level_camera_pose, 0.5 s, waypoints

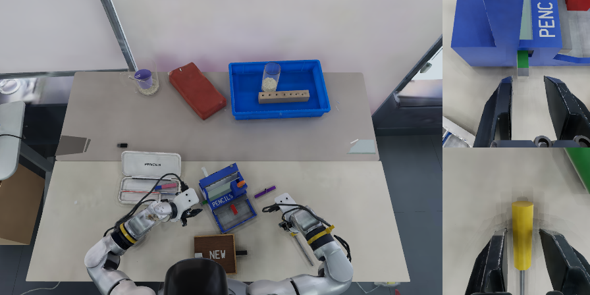R 220 1022 191, -3 100 8, 89 -1 46, 26. L -73 979 245, 64 70 30, 45 -2 -89, 26. Camera 1039, 0 91 42, 100 0 0
R555756298497600508589499546026 L482745311564570530545498411026

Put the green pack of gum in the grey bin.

R552745296489599511583503556026 L485749314563571532545500411026
